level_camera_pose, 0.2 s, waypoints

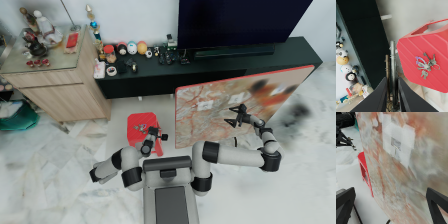R 376 958 545, -80 37 47, 50 0 86, 89. L -107 1167 541, 11 67 73, -21 74 -64, 14. Camera 1463, -1 86 51, 100 1 0
R594739386420537547550500586089 L473792385511567573479574436014

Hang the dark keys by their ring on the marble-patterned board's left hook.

L478783384513566574463572442007
